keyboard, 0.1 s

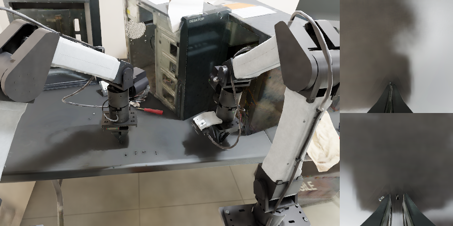R 199 532 566, 1 100 1, -40 0 92, 16. L -118 540 544, -1 100 -1, 99 1 14, 2. Camera 553, 4 62 79, 100 -7 0

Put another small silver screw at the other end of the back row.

R> x1 L> d1 x2
